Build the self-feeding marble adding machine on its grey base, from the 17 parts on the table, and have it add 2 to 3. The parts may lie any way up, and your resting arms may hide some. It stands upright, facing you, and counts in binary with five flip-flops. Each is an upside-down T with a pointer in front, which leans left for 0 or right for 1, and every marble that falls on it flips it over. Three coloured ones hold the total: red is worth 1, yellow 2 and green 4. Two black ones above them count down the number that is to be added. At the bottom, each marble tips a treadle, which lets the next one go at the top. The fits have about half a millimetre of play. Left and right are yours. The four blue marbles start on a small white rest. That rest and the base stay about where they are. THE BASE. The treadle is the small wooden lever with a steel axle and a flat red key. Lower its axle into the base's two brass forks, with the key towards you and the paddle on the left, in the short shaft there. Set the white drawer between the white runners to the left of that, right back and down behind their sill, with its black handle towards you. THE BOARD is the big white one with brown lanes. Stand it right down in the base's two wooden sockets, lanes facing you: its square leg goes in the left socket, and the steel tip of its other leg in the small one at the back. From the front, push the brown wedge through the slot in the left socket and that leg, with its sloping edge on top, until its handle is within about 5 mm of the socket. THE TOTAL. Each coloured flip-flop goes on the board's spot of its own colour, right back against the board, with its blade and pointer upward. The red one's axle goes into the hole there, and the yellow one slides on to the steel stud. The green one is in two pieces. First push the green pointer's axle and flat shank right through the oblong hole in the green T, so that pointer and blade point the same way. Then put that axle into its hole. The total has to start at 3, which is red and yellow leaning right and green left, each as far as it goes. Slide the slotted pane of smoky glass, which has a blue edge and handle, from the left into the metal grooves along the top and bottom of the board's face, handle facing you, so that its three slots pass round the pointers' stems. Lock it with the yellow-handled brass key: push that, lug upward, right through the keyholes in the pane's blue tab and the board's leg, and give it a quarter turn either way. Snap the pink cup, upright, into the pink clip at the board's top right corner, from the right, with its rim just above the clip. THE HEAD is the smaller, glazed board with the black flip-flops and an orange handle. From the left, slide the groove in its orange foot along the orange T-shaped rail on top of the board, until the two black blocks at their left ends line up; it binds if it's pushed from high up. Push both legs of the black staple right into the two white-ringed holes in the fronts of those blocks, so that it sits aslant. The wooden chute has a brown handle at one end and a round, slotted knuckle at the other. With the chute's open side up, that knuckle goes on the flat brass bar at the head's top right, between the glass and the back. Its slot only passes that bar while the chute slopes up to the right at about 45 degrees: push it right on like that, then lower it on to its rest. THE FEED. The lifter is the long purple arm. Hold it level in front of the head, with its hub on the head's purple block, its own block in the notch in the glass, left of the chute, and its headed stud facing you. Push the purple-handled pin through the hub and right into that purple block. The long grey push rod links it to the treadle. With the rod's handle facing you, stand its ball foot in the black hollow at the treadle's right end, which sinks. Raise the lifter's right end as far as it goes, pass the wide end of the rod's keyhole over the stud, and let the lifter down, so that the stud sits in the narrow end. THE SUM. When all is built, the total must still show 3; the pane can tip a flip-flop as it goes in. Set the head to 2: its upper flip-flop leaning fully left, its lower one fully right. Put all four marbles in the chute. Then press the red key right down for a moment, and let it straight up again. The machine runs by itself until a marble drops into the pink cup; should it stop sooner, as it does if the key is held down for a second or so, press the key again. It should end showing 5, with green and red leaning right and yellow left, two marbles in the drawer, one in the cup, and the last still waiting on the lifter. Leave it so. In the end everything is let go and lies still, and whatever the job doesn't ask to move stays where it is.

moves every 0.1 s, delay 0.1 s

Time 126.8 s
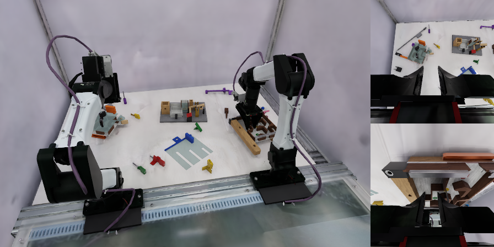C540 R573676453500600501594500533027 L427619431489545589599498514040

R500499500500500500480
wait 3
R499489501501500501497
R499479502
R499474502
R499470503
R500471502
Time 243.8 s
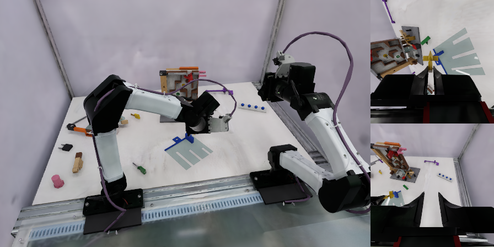C540 R572615438478523595597499523039 L507656430524572566508566425011

L496473532515477472490
L495479532514477473490
L494485532513477474490
L493486531513477475490
L493487531513477475490
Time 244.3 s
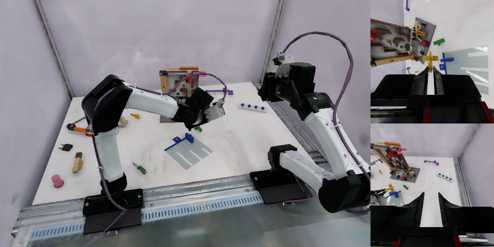C540 R572615438478523595597499523039 L504652439522559578539568438011

L494485532514477475490
L494482532514477474490
L495480529514480476490
L497478526513483477490
L499477524513485479490
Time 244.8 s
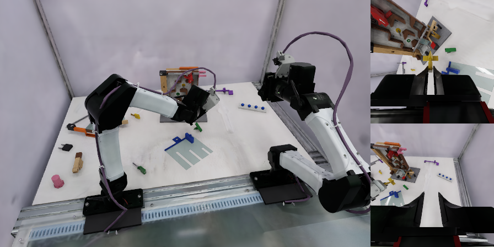C540 R572615438478523595597499523039 L501650449514546588566561457011

L500476523512486480490
L498476525513483478490
L496475529514481476490
L495473531515479475490
L494474529515480476490
